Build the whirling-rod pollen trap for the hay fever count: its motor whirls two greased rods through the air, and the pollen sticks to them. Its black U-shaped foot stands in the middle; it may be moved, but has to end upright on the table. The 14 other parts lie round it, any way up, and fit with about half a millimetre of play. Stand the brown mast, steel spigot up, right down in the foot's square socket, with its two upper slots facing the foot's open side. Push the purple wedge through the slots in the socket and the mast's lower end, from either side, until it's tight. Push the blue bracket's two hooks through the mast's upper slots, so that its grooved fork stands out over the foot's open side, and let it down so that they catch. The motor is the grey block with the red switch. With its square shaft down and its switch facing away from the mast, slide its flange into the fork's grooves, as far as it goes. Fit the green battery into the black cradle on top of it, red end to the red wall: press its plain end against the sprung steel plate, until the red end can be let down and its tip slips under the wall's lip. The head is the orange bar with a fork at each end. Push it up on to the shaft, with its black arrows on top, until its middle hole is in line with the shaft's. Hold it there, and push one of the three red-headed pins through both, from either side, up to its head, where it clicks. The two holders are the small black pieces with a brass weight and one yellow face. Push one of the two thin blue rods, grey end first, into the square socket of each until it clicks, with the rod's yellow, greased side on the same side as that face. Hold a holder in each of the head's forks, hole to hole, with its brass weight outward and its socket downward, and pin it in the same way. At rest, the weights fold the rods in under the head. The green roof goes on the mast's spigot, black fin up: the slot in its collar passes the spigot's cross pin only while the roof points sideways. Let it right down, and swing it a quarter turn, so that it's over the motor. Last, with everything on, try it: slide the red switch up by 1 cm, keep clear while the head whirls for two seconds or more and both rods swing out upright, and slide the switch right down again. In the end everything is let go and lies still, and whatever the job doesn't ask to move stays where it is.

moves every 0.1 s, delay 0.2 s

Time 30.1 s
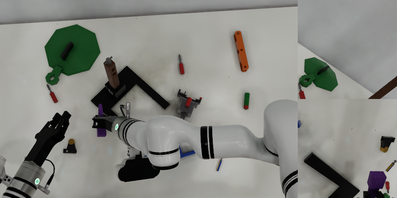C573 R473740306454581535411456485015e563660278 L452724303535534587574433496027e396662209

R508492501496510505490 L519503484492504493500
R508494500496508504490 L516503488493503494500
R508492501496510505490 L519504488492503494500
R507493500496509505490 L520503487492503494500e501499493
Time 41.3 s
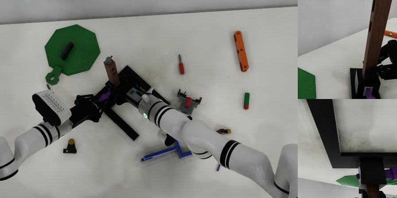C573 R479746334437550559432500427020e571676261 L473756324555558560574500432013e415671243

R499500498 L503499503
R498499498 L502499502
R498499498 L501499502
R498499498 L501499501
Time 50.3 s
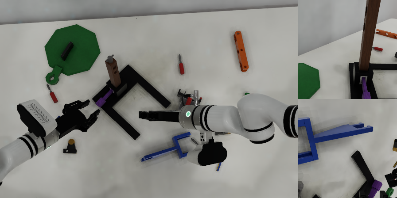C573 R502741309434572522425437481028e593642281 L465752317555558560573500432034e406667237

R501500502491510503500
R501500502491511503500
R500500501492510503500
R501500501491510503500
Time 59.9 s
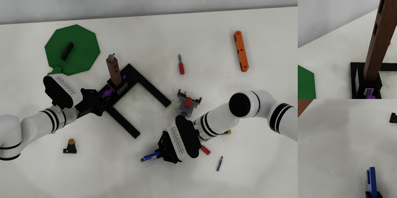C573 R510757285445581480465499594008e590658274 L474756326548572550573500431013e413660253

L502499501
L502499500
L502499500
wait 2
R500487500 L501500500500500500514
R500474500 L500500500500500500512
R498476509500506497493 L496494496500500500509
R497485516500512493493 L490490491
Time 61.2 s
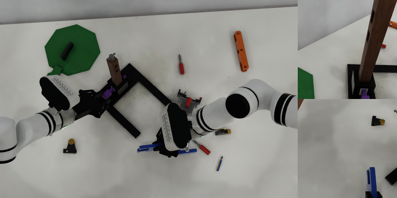C573 R508747289450585487484506599008e590647280 L473751323549572550572499431024e408658251

R489482525501514494493e486483509 L513483513513500487507
R489483523501513495493 L518484511512500487500
R493489514501507497493 L513490507507500492500
R493488515502508497493 L511504504501500497500
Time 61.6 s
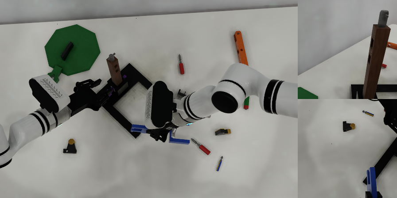C573 R504740299455589497508508599008e584638285 L475741330557555561572501431033e408664244

R493486519500514495493 L510511509
R488480525502515496493e484489505 L512509511
R488481525502516496493e484493503 L512507509
R490484522502515496493 L510507508
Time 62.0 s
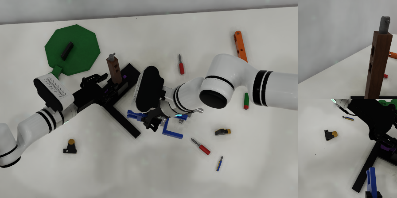C573 R501734306461592504527507596008e578632288 L479742333560550563573500431034e415669245

R489484521502515496493 L510507507
R492489514502508498493 L507504504
R493490512501506499493 L503502501500501500466
R495491513501510498493 L499501500500500500466
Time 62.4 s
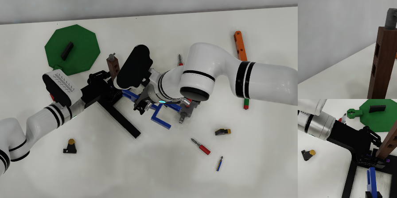C573 R497728315467593514548504588008e571628289 L483745336560550563573500431034e421671249

R492489514502510499493 L499501499500500500479
R495493508501505499493e492502500 L499501499500500500482
R498495508501505499493e495503500 L499501499500500500482
R498497507501506499493 L500501499500500500482
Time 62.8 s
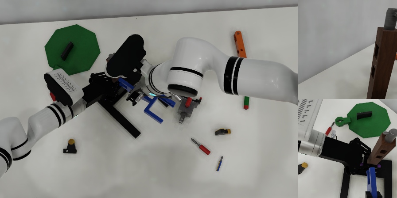C573 R494724320471594519558502581008e566626289 L484745337560549563572500431020e422671249

R498496506501505499493
R497495506501504499493
R498496506501504499493
R497496506501504499493
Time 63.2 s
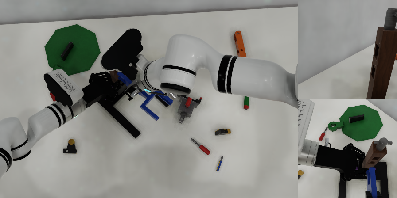C573 R494722322473594522564500576008e564626289 L484745337560549563572500431020e422671249

R498496506500504499493
R499498503
hold
hold
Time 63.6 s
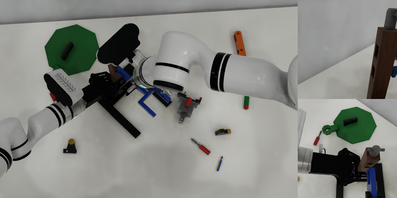C573 R493721325476594524569499573008e562625289 L484745337560549563572500431020e422671249

hold
R498499501
R497498502499499500493
R496498503
R497499503
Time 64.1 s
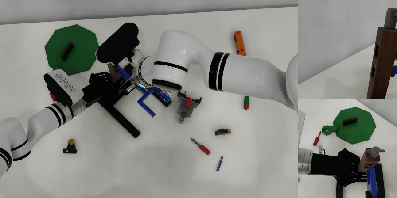C573 R493721325476594524568499573008e561625289 L484745337560549563572500431020e422671249

R496499500
R496499498
R496500501
R497500504
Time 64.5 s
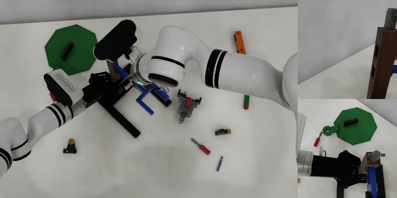C573 R492720325476594523568500573008e560625289 L484745337560549563572500431020e422671249

R497500503
R498500501
hold
hold
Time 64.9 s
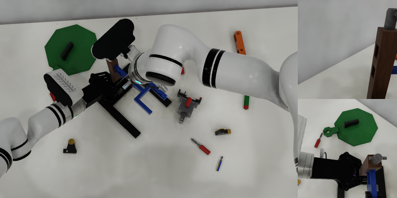C573 R491720326476594523568500573008e559626289 L484745337560549563572500431020e422671249

hold
R497499503
R495500504
R494500505
R494500505
R494500505500499501493
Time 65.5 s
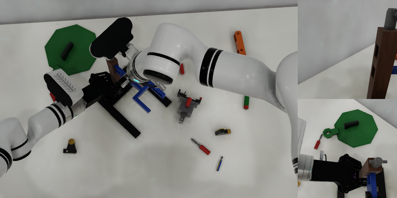C573 R490720327476594523568500573008e557626289 L484745337560549563572500431020e422671249

R494499505
R495499504
R496499503
R495499504
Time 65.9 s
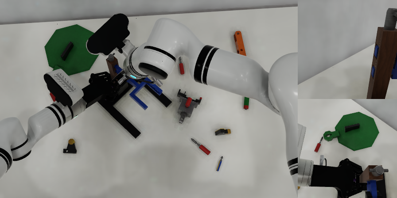C573 R488720329475594522567500574008e555627288 L484745337560549563572500431020e422671249

R495499504
R497500502
R498501502
R498502502
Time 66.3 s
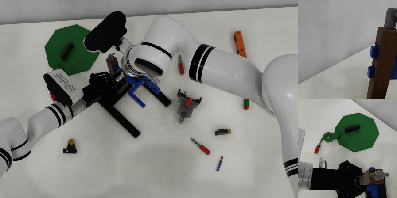C573 R487721330475594522568500574008e553628288 L484745337560549563572499431020e422671249

R498502502500500500493
R498502501499500499493
R498502501498500498493
R499502501501500500493
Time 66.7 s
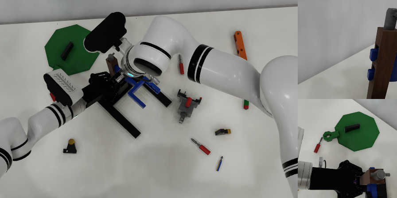C573 R487722330476595521568500574008e553628288 L484745337560549563573499431020e422671249

R499502501503501503493
R498500501502499503493
R498500502
R498500501
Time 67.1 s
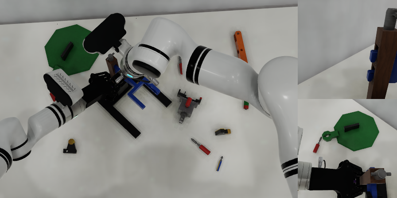C573 R487722330476594522568500573008e552629288 L484745337560549563572499431020e422671249

R498500501
R498500501
R498500501
R498500502
R498500502
R498500501
R498500501
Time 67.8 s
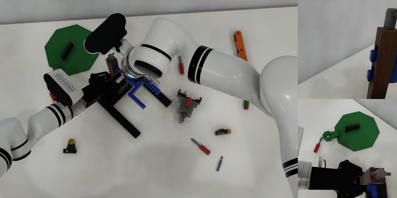C573 R487722330475594522567500574008e553629288 L484745337560549563572499431020e422671249

R498500501
R498500501
R498500501
R499500501500500500514
R500500500500500500509
R502492498500500500506
R505485496
R507481498
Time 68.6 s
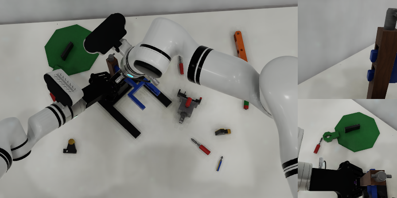C573 R486722329475594522568500574017e553628288 L484745337560549563572500431020e422671249

R507480497
R509483490497507500537
R511486484494514499537
R516487478493516499525
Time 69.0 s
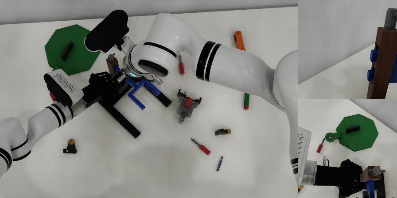C573 R488716328475594522567501574017e556624289 L484745337560549563572500431020e422671249

R520487475493516499507
R528492477493517498500
R532496480494517498500
R522499489496509498500
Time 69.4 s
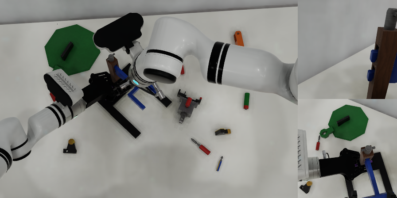C573 R494710318480596517585508553053e560618289 L484745337560549563572500431020e422671249

R523505493496510498500
R529511490495516498500
R523509493497510498500
R521511497497509498500
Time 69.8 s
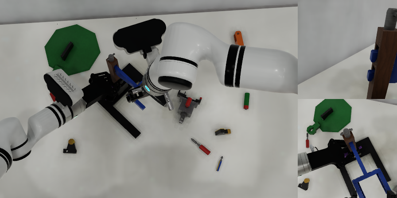C573 R503711312484598514593510535053e566616289 L484745337560549563572500431020e422671249

R526517497495515498500
R522514497496510498500e512511500
R519516498497510499500e510513500
R522523499496515498500
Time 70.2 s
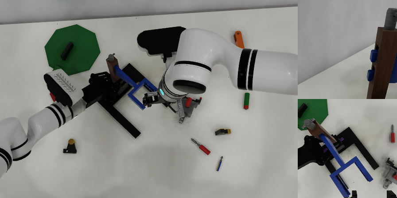C573 R511716310488599511598509519053e570617289 L484745337560549563572500431020e422671249

R519519498496511497500
R514519500496511498500
R517526501496515498500
R515521500497511498500
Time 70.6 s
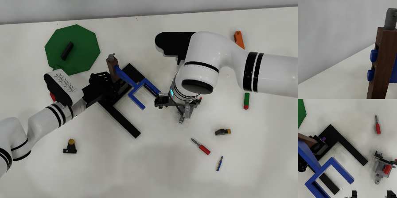C573 R519723310492599508600508501053e573622289 L484745337560549563572500431020e422671249

R510518500497509498500
R509519503497510498500
R511521501497510497500
R506514499498507498500
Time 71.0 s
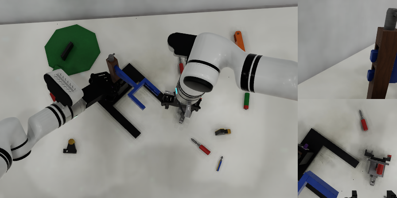C573 R524731311495600505599505484053e573627289 L484745337560549563572500431020e422671249

R504511499498506499500e499514498
R504511501499506499500e499515498
R507512500498506498500
R505510499498505498500
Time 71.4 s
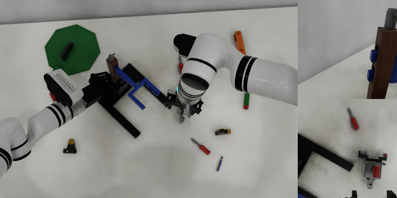C573 R526737312497600503596503474053e571632289 L484745337560549563572500431020e422671249

R504508500499505499500
R504507499499504499500
R505508500499504498500
R503507500499504499500
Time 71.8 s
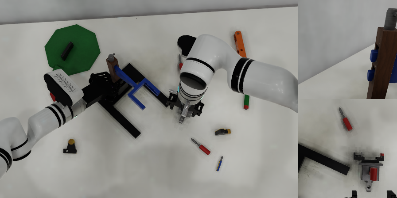C573 R527740312499600502594501467053e570635288 L484745337560549563572500431020e422671249

R502504499
R502501499
hold
hold
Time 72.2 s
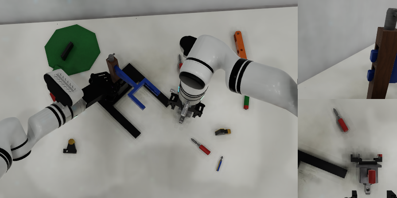C573 R528742312500600501593500464053e569637288 L484745337560549563572500431020e422671249

R504510506
R506517511
R505518510499500499500
R503516505
R501514502
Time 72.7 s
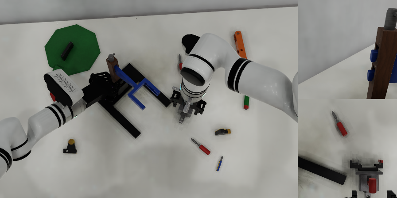C573 R529746315500600501593500464053e568639287 L484745337560549563572500431020e422671249

R500512501
R501508501
R501507500
R500507500
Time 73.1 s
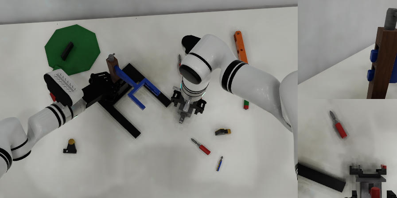C573 R530751317501600500593499464053e565643286 L484745337560549563572500431020e422671249

R500508499
R500508499
R501507500
R501504500500500500460
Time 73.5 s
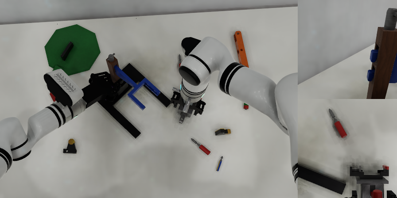C573 R530754317501600500593499464053e564645286 L484745337560549563572500431020e422671249

R500502500500500500460
R500500500500500500460
R500500500500500500461
R500500500500500500461
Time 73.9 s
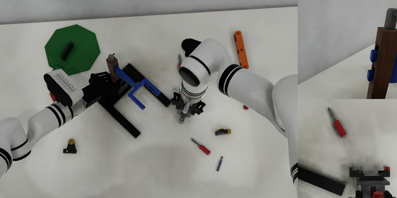C573 R530755317501600500593499464040e564646285 L484745337560549563572500431020e422671249

R500500500500500500461
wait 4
R500487500
R500474500
R500477502505494505490
R499487501510489509490
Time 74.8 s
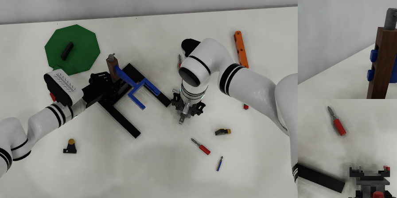C573 R530753316501600499593499464040e566644286 L484745337560549563572500431020e422671249

R501492497512489510490
R500490497513489510490
R497490497513488510490e543503488
R498490496513488510490e541510483
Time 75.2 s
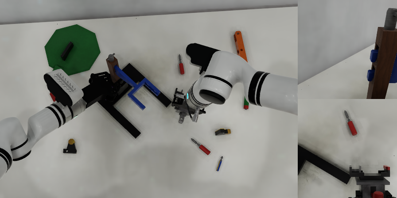C573 R528747315488599512596514477040e580639286 L484745337560549563572500431020e422671249

R499492494513489509490
R499492494513489508490
R497491495514489508490
R497492494514490508490e531523469
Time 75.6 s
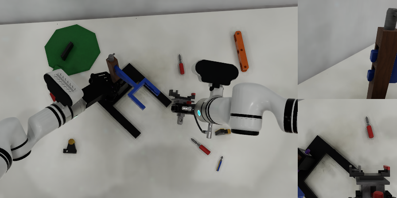C573 R526743313472592527596529498040e595642279 L484745337560549563572500431020e422671249

R497492493514491507490e530527463
R497493492514492507490
R495494491515491507490
R495493493516491507490
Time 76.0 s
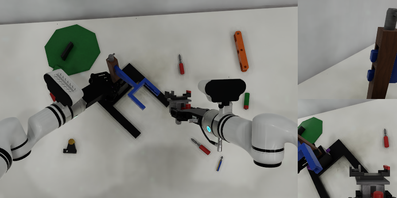C573 R525740311458581541591537520040e607650267 L484745337560549563572500431020e422671249

R495492493516492506490
R495492493516493506490
R495493493516494506490
R495494492516494506490
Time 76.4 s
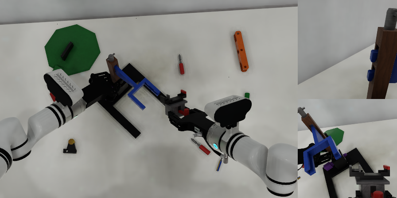C573 R522736309446566552584537540040e613660249 L484745337560549563572500431020e422671249

R494494492516494505490
R493494492516495505490
R492494492516496505490
R490493492516496506490
